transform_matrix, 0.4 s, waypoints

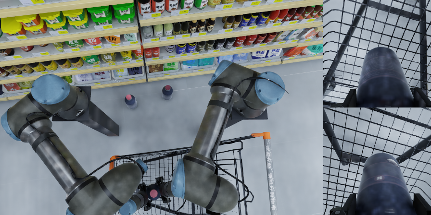R -424 10 -953, -13 33 -94, -95 -31 2, 79. L -443 71 -949, 8 -26 -96, 95 30 -1, 80. Camera -261 6 474, 23 -1 -97, -1 -100 1
right matrix: 0.285 -0.950 -0.125 -0.424 -0.892 -0.311 0.328 0.010 -0.350 0.018 -0.936 -0.953; gripper: 0.079
left matrix: -0.289 0.954 0.077 -0.443 0.917 0.299 -0.265 0.071 -0.276 -0.006 -0.961 -0.949; gripper: 0.080

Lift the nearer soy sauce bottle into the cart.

right matrix: 0.280 -0.952 -0.123 -0.418 -0.891 -0.305 0.337 -0.002 -0.359 0.016 -0.933 -0.913
left matrix: -0.295 0.953 0.073 -0.447 0.911 0.304 -0.278 0.084 -0.287 -0.015 -0.958 -0.906; gripper: 0.078
